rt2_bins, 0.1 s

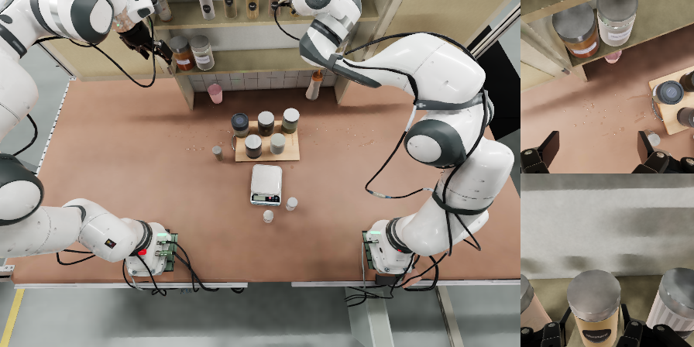R 760 -108 532, 83 1 -55, 1 -100 0, 49. L 557 375 475, 24 -9 -97, -34 -94 0, 84. Camera -92 24 1048, 36 1 -93, -1 -100 -1

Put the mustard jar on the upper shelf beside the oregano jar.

0 125 127 128 129 128 128 60 128 128 128 128 128 128 0
